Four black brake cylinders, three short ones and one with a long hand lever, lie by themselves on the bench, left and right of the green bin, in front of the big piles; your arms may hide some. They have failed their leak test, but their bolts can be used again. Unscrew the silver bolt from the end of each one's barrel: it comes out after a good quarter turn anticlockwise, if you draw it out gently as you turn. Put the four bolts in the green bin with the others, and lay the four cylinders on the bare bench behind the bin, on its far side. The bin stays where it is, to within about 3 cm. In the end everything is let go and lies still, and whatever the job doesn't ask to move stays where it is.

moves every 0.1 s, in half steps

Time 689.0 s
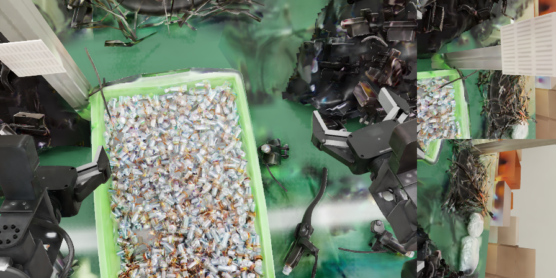C575 R553660312472528592595498530107e586642177 L445663295502560580600499498106e444655179

R493516485489506511460 L510500501504506498460
R487532470478510520460 L518500502510514499460
R479552452465528527460e465486472 L532508499514526499460
R474562437455544527465e447486470 L540512498518532500460
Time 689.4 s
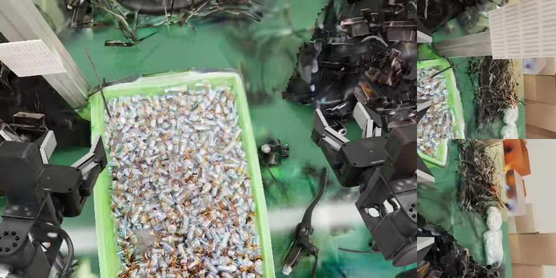C575 R552669306482541589598516513061e580641174 L450661297513551585599499485062e437650173

R464562426447546527478 L551516497526540505463e414434441
R466554426445548524488 L559518496531546507474e414436459
R472546425443540524500e502514518 L567526491535550516489
R474542423441532526500e509520525 L571522491538550522500
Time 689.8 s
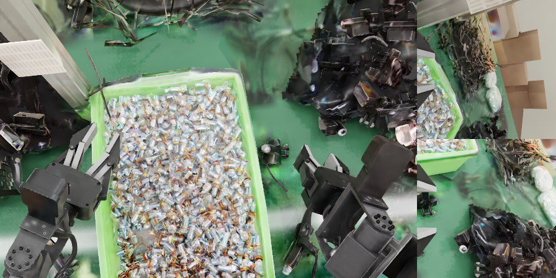C575 R546680291497570571592530475045e575641173 L460661298535532588591512459031e423640165

R486536420441520526500 L577520490541550530500
R488532418441512528500 L575518494546548537500
R499526417443508522500e520512520 L577516498546546543500
R497524415446502520500e540508518 L576514500545542547500
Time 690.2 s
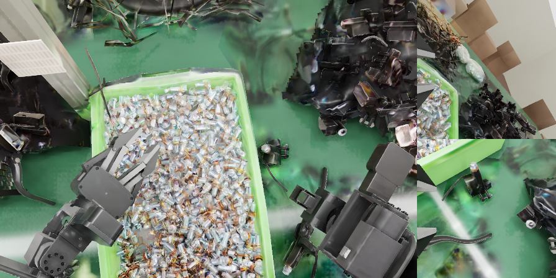C575 R542687270484594531581530450045e579644178 L478664296561516578560555442031e415640175

R497520433459498512500 L580508502545540551500
R499514454473496505500 L580508504545538553500
R490512443470494503500 L582504507542534557500
R490518423460490500500e715450633 L584504509540532558500
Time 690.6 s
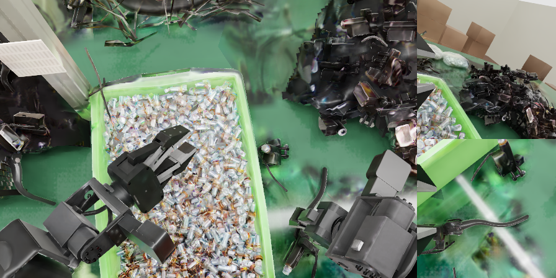C575 R541690259479597507580521443045e600641187 L494667297572522566516587453031e412644188

R489522416459486492500e679448670 L580498508533526552500
R492524425465486486500 L571496509529522547500
R491520453479490490500 L554494506521516532500
R497522476489494493500 L538494506514510522500
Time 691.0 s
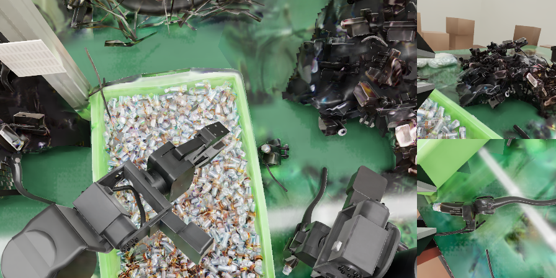C575 R539694247485598485584504446045e622635213 L506668298572533561483594470031e414647197

R497514490494498495500 L520496504507504511500
R500504496e504498521 L510494501
hold
hold
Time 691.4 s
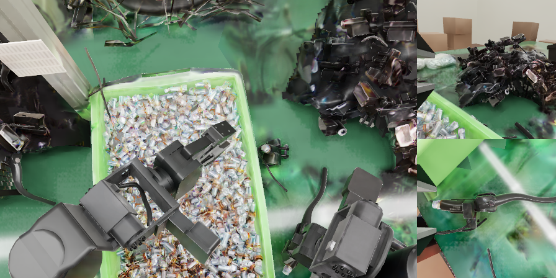C575 R539695246487598483584502446045e623635217 L508668298572534560480594471031e415648198

hold
hold
R496512500496500502495
R494524501494500501495
R491542507494500499500
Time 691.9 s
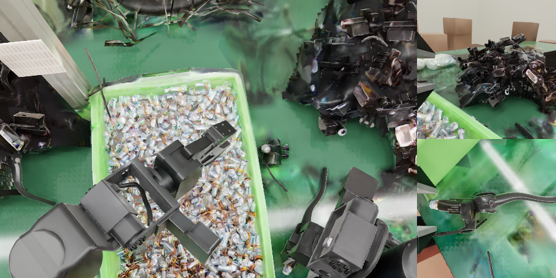C575 R538699246486597480584501446040e622636218 L508668298572534560480594472031e415648198

R491552507494502499500e491510531
R493552505e496504534
R501550506498500500500
R500540502
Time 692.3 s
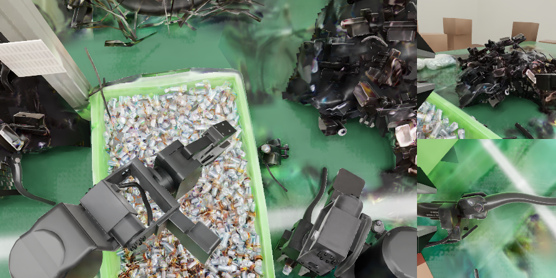C575 R537708247486596478584500445040e621637222 L508667298572534560480594472031e415648198

R502530502
R500520502e500498518
R500516502e502496522
R502508502
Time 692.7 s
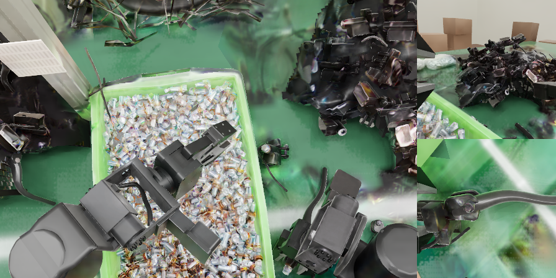C575 R537712247486596477584500445040e621637224 L508667298572534560480594472031e415648198

hold
hold
hold
R500500500500500500460
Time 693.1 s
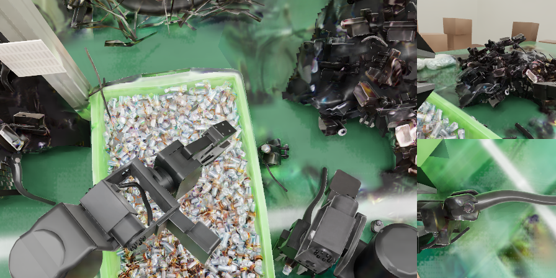C575 R537712247486596477584500445034e621637225 L508667298572534560480594472031e415648198

R500500500500500500460
R500500502500500500473
R500500502500500500473
R507480511502502500474e514484522
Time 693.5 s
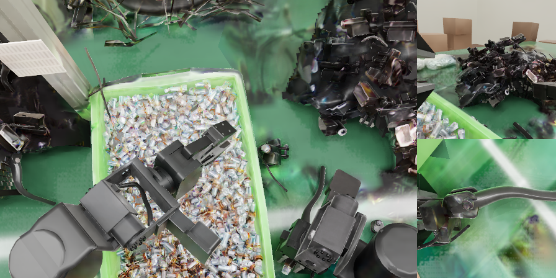C575 R537712247486596477584500445028e621637225 L508667298572534560480594472031e415648198

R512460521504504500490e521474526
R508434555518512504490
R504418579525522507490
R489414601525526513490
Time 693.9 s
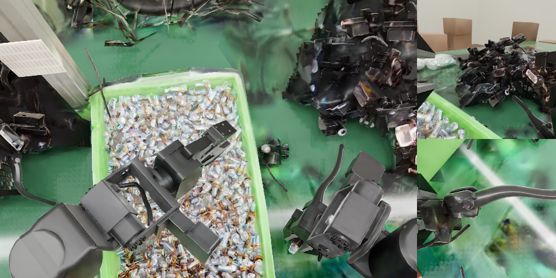C575 R540701256482598488578507438028e625632228 L508667298572534560480594472031e415648198

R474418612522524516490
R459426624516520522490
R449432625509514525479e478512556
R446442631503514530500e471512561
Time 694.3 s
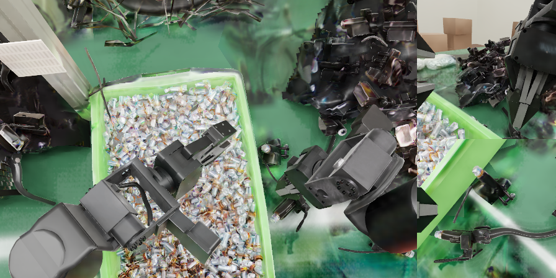C575 R531686281465594500565524428000e623633236 L508667298572534560480594472031e415648198

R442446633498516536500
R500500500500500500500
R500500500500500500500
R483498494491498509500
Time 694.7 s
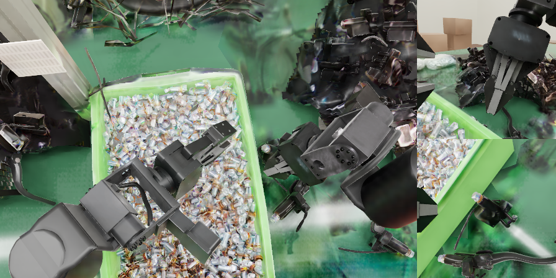C575 R527683288457590499560528425000e620634239 L508667298572534560480594472031e415648198

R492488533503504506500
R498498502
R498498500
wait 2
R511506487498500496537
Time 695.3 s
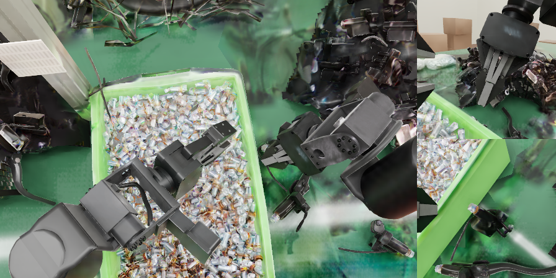C575 R526682291456590501559530425004e620634240 L508667298572534560480594472031e415648198

R523512474499500490537
R537528450498498480529
R544536428499496476510
R539540418497494474500e517484492
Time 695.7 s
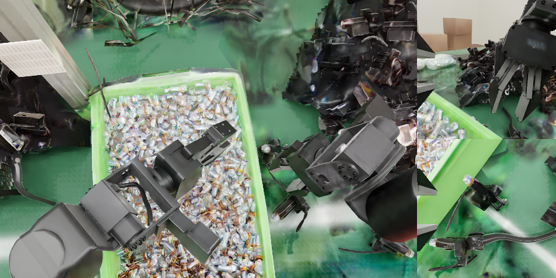C575 R534688281469595501564521426036e623632237 L508667298572534560480594472031e415648198

R531540419495494471500e504496498
R514534441496496479500
R502528460497498490500
R502516482
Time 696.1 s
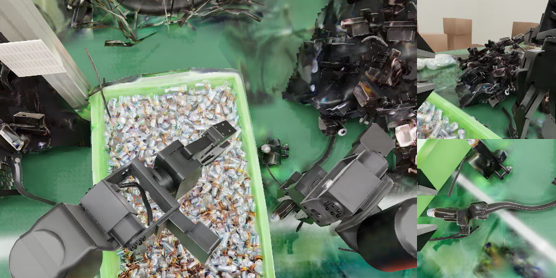C575 R537694271481598499567512427037e623633237 L508667298572534560480594472031e415648198

R501506490e501496508
Re501494510
hold
hold
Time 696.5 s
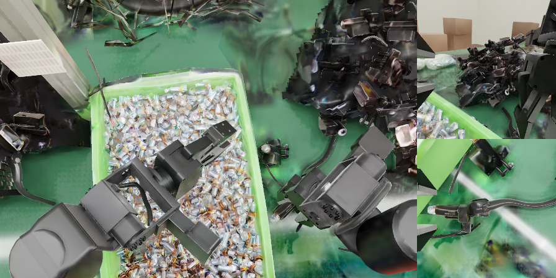C575 R537694271481598498567512427037e622633237 L508667298572534560480594472031e415648198

hold
R500514500
R498526500498498498500
R494546495
R490558497
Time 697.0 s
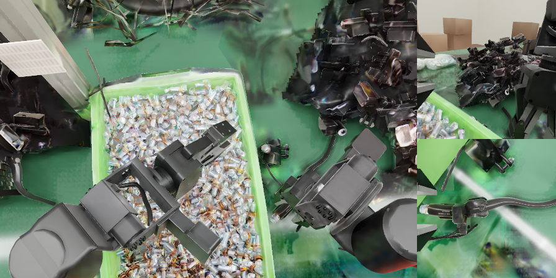C575 R536700271482598498568511427037e621634237 L508667298572534560480594472031e415648198

R492560497e485512507
R492556495e487512509
R494542497
R494532497
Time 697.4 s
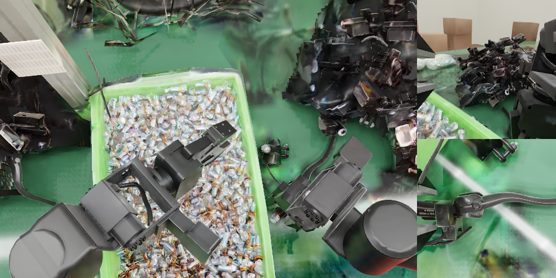C575 R535710270482598498568510427037e619637238 L508667298572534560480594472031e415648198

R494522497
R496518498
R498510500
R498504498
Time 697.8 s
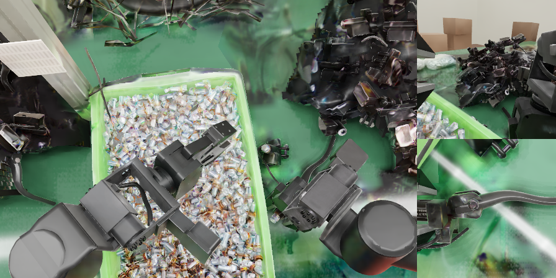C575 R534713270482598498568510427037e618637238 L508667298572534560480594472031e415648198

hold
hold
hold
hold
R500500500500500500464
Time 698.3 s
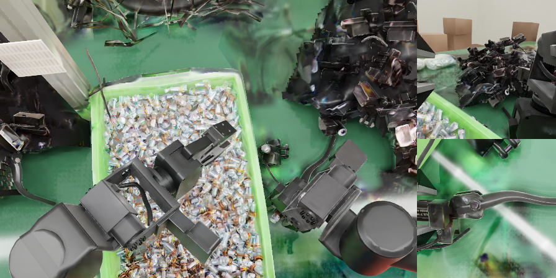C575 R534713270482598497568510427033e618638238 L508667298572534560480594472031e415648198

R500500500500500500464
R500500500500500500473
R500500500500500500473
R502494496500502500473
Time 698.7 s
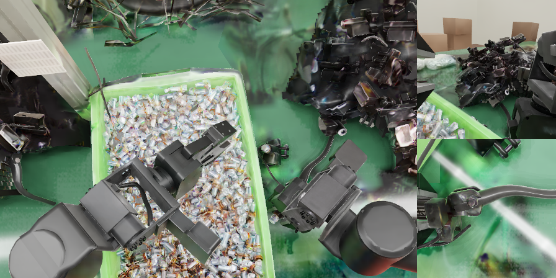C575 R534713270482598497568510427029e618637237 L508667298572534560480594472031e415648198

R505490490
R508478481500504500490
R511470475500506500490e516486500
R511462473500506500490e518482500
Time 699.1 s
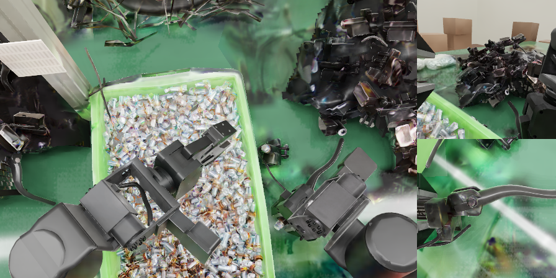C575 R536710266482598498565510425029e620636236 L508667298572534560480594472031e415648198

R510456477500506500490
R508460485
R505468486
R504482496
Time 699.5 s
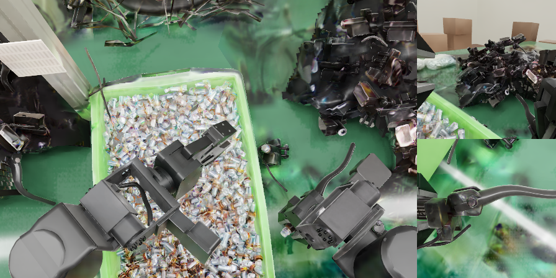C575 R537702263482598498563510423029e622633236 L508667298572534560480594472031e415648198

R502494500
hold
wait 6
R505476507504508502490
R513456511508514503490
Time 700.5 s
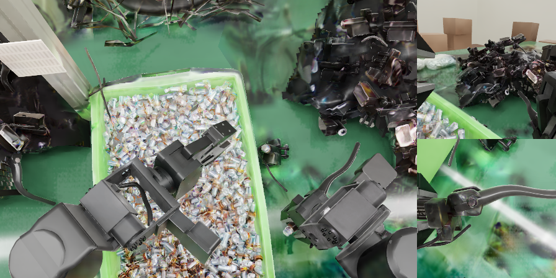C575 R538699264482598501560512421029e623632236 L508667298572534560480594472031e415648198

R501426532519506508490
R485406547527498509490
R463408581525500515490
R447422601514502520490
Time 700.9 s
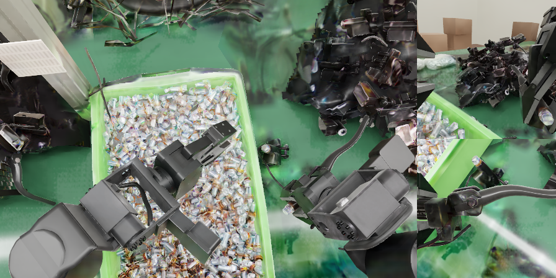C575 R536685272476596513558525423029e625630238 L508667298572534560480594472031e415648198

R441442627505504525490
R439458636499506530490
R440476628497506530490
R440486614495504532490
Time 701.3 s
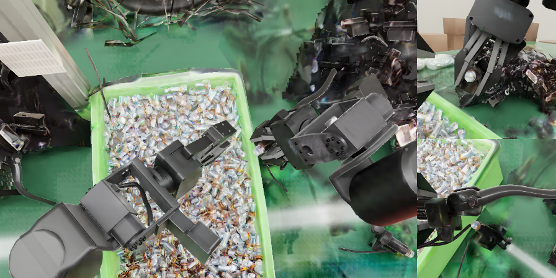C575 R523677295457590512551535421029e618633247 L508667298572534560480594472031e415648198

R448496575493502525490
R463500550496504518490
R476500520497500510490
R493498507
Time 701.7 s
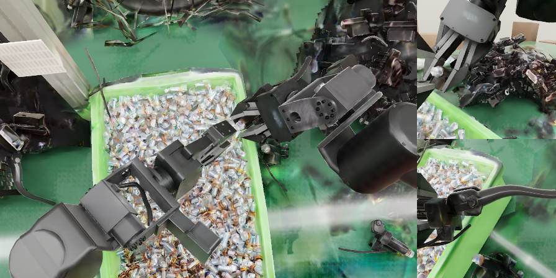C575 R515677305446583509545538419029e613636250 L508667298572534560480594472031e415648198

R500498504
hold
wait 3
L509504509
L518508516
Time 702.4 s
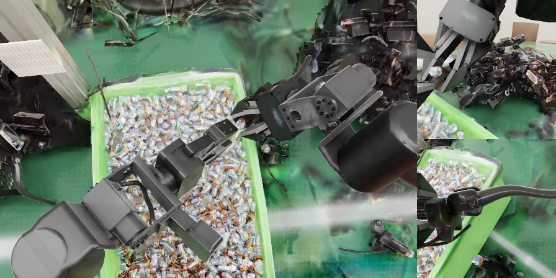C575 R515677306445583509545538420029e613636251 L509668299572534561480594472031e416649199

L522512518
L524512519
L518510516
L513508511
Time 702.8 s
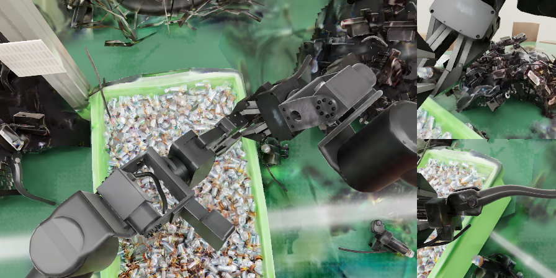C575 R515676306445583509545538420029e613636251 L513669302572533561480594472031e420651202

L506506505
L502504500
hold
hold
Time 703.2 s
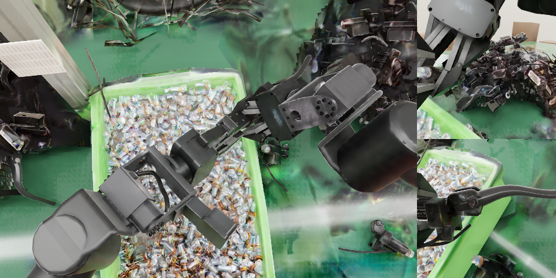C575 R515676306445583509545538420029e613636251 L513670303572534561480594472031e421652203

L500502500498500502469
L500502500498500500469
L500498500498498498480
L500498500498498498488
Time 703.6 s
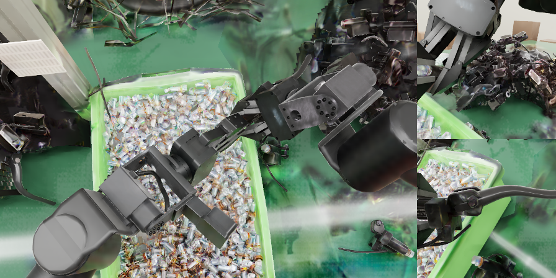C575 R515676306445583509545539420028e613636251 L513670303572534561480594471013e421652203

L500498500485494488488
L500500500472488477488
L500500500452476459490
L500500498437468447490
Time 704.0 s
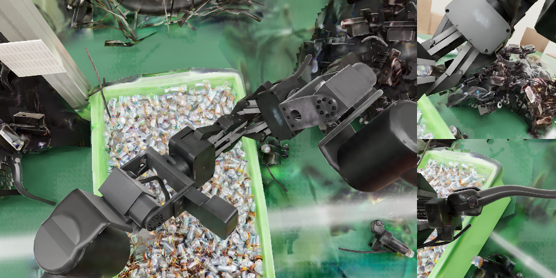C575 R515676306445583509545539420028e613636251 L513670303572535560498587451013e425653200

L500500498430464440490
L498498496426464436490
L498498496424464436490
L498498496424464436490
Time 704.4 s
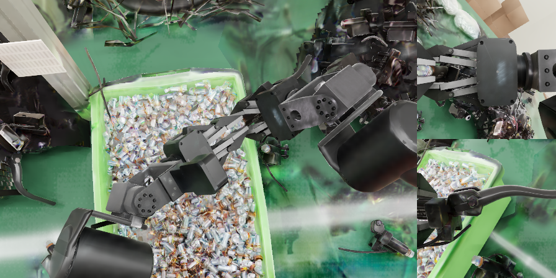C575 R515676306445583509545539420028e613636251 L513670303572535560550533420013e443658190

L498496498428464438490e570506481
L496496496428464438490e563502493
L496494496437470447490
L496494496446472454490
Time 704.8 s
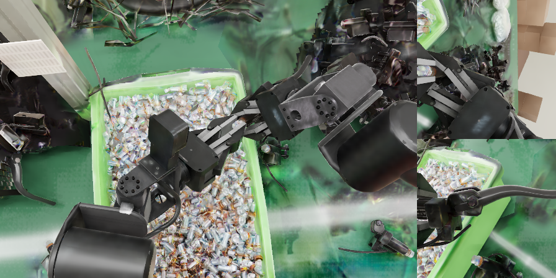C575 R515676306445583509545538420028e613636251 L513670302572535560570471434013e458658188

L493492493463482468490e528500501
L487490491478490480490e498500500
L481490488491496491490
L478488484
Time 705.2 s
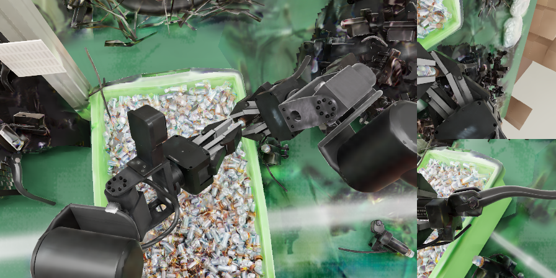C575 R514676306445583509545539420028e613636251 L510668300572534560569453445013e460658188

L478488482
L482494482e453496487
L489500489e456498493
L492504495
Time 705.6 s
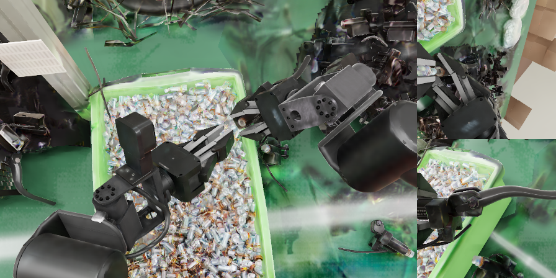C575 R514676306445583509545539420028e613636251 L507667298572535560569453445013e454658186

hold
hold
R505502509512492499490 L496506496500502504490
R510506517524482501490 L493514493499504510490
R525514531538466498490 L487526489492502515490
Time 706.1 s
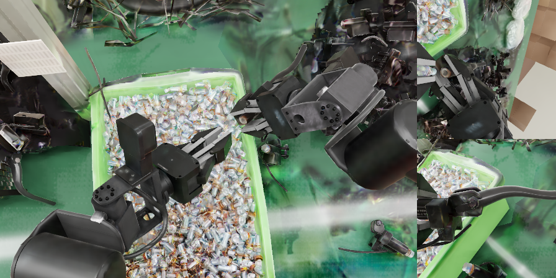C575 R515677308443581514553549430028e615634251 L506670297571539559571455445013e452658186

R534518540549452495490 L485532486488500517490e456500514
R541522551553444491490 L484536484488500517490e454500513
R541522555555438490490 L480544484488500521490
R540526558557436492490 L484544482486500521490
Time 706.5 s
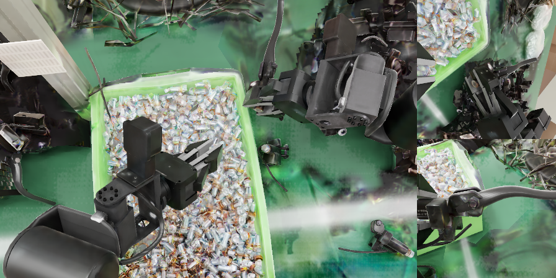C575 R521681315440578520573563474028e621626253 L503677294565551556576459449013e446658188

R538526560557436494490 L484540482486500519490
R532528560551436493490 L483534486486498519490
R524526561549434495490e469496545 L485532488486498519490e485504527
R514528562541432492490e456498556 L493520493491500513490e483502526
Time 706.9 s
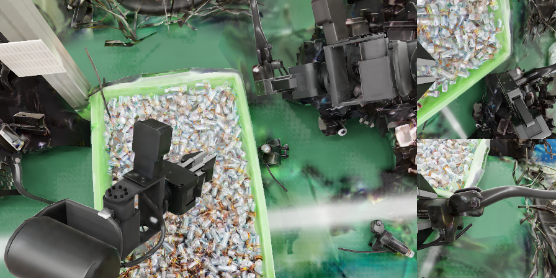C575 R528689327433573516571556543028e617622263 L500685291556566550582465455013e445658192

R510530559535432488490 L490520495491500511490
R500530560531430475490 L496516496493500505490
R496534556526428463490 L502512498496500502490
R489534551519432452490 L500510498e479498506
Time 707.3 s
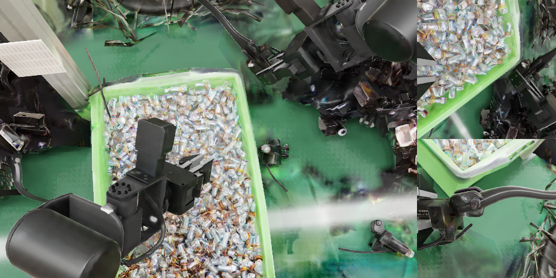C575 R529698338446584500547530583028e602618277 L499687290553570548583467456013e445659194

R489534549518436444490 L500504498e473496507
R488534541515440437490 L494504501
R490534537513446433490 L496502502
R491530531512456439490
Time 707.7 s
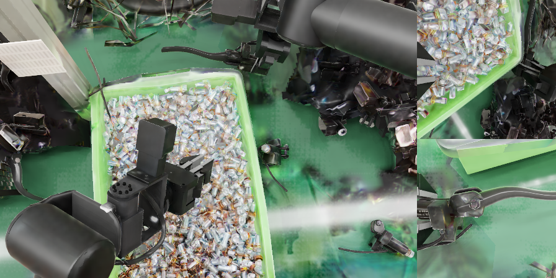C575 R527706345489599495516507598028e577612290 L499688290553570548583467456013e441658195

R495528526512464447490
R500522518508476463490e414512495 Le473496507
R501518510505484474490e439518490 Le469494509
R502520504504492484490 L496504502
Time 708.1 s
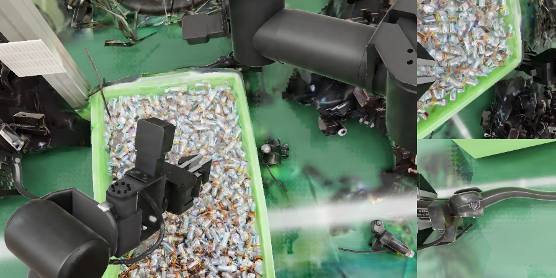C575 R527710349514599501501499600028e559613290 L498688290553570548584467456013e438658196

R500520502503494488490 L504500498
R502512502501496494490 L504498498
R502504500 Le481496504
Le481496504
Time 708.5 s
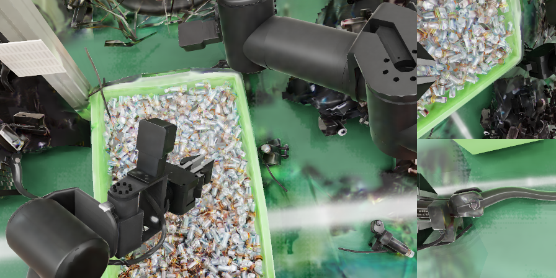C575 R527712349518598502498499600028e555615289 L499688290553570547583467456013e438658196

hold
hold
hold
R502500498500502500514 L500500500502500500518
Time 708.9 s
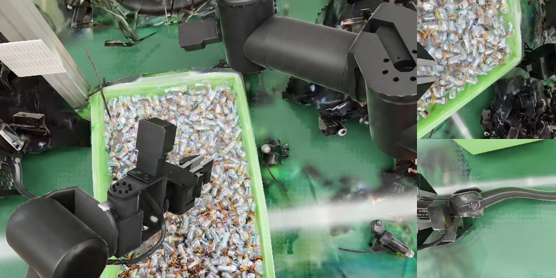C575 R527712349518598502498499600028e556614289 L499688290553570548583467456014e436657196

R500500498500502500511 L500500500502500500518
R502480498500502502509 L498492498510506501515
R504460496 L496484500520512502505e430474495
R509432491505508513500 L496480502536524504500e392454491
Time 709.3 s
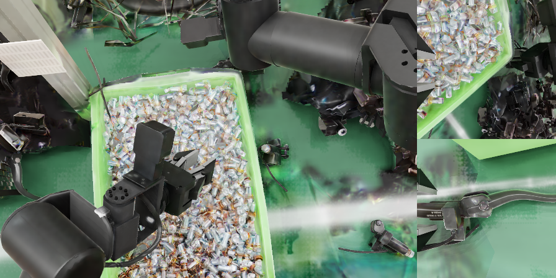C575 R528707348516599502500498600037e563612290 L498685292555565553581473448029e427654195

R510416481508512521500 L500480504548534505500
R518420462514522542500 L502480502559542508500
R514432441516530556500e687538445 L504484502565546511500
R522462406511530568500e694578392 L504488502565548515500
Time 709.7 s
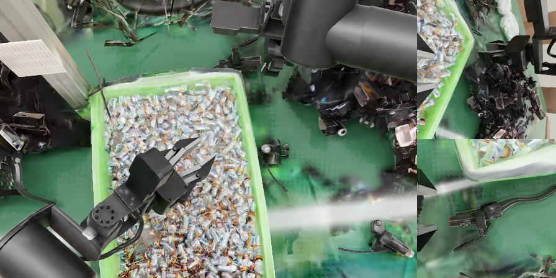C575 R531694342493599510516491598037e589611288 L498679294567545559565502424029e410644195

R512484383512524574500 L503486508567548517500
R521506376511510566500 L501482512568546523500
R519516373512498558500 L501482514568544527500
R522528386513492546500 L504478517567544529500
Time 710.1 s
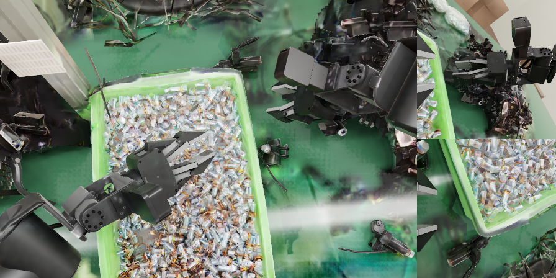C575 R533692318445580522526491596037e623620256 L500674297582528550529556422029e404640203

R525534396514490538500 L504478519565544531500
R523536412517488534500 L504478519567542531500
R527540416519490534500 L506476521567542531500
R523542432519494530500 L508478519567544531500
